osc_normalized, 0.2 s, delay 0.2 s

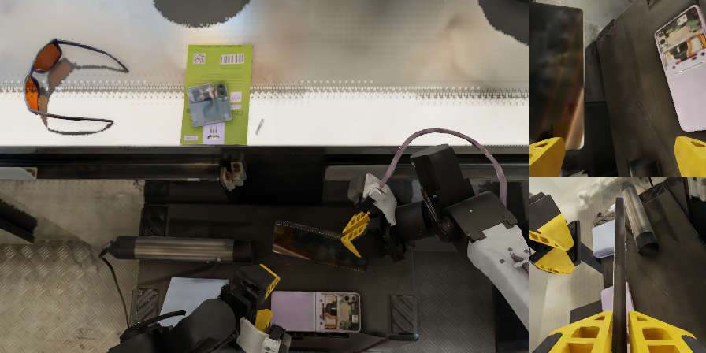R 246 -58 195, -11 86 -50, 86 -17 -48, 8. L 154 73 156, 48 -65 -59, -66 17 -73, 72. Camera 32 11 1111, 33 7 -94, 2 -100 -7

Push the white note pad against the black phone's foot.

[0.006, 0.176, -0.043, -0.011, -0.013, 0.028, 1.00, -0.036, 0.065, -0.045, 0.068, 0.041, 0.116, -0.32]
